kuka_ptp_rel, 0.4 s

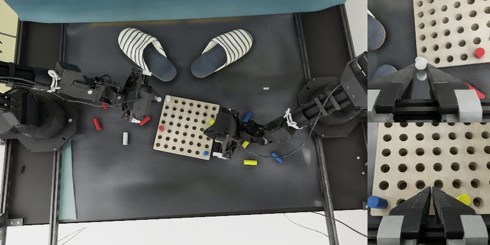R joints 23 15 45 68 -29 -38, -67 -56 30, 20 72 -67, 96 -27 0, 0. L joints 4 -8 53 48 4 -16, 33 96 102, 8 -68 -73, -88 30 -38, 12. Camera -219 23 875, 22 -1 -98, -5 -100 0

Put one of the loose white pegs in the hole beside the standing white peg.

R: PTP_REL {A1 0.03, A2 0.39, A3 0.03, A4 -0.64, A5 -0.19, A6 0.78}
L: PTP_REL {A1 9.82, A2 9.57, A3 -5.32, A4 14.84, A5 -20.57, A6 -29.46}
L: GRIP(0.0)
